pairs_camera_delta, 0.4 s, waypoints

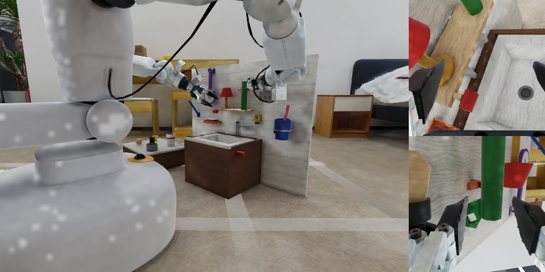R 209 -214 1000, -24 1 97, -97 7 -24, 40. L 49 -166 1090, 85 53 1, -36 58 -73, 81. Camera 448, 0 -98 -18

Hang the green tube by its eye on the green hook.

R: position x=-19 y=+0 z=-9 rotation rx=+10.9 ry=+12.3 rz=+4.7 grip=+13 | L: position x=+0 y=+0 z=+0 rotation rx=-0.1 ry=-0.1 rz=+0.0 grip=-1
